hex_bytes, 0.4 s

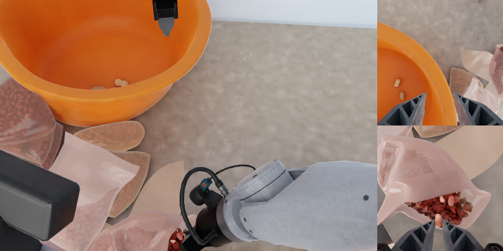R 2 769 267, -46 88 11, 69 27 68, 6. L -43 502 533, 0 100 0, 10 0 -100, 28. Camera 856, 0 83 55, 100 0 0

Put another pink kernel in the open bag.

80F8019277FC80B7FDFFF800800800800800800A62
